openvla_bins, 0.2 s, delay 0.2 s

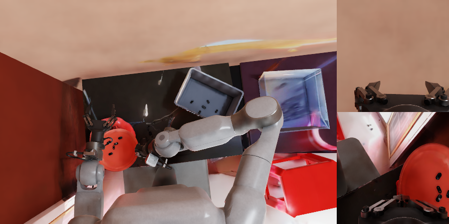R -148 197 1234, -46 27 84, -83 -47 -30, 2. L -270 -38 1094, 5 -94 33, 100 6 1, 89. Camera 1408, 0 -7 -100

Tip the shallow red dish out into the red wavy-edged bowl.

114 141 131 83 131 146 0 128 128 128 128 128 128 255
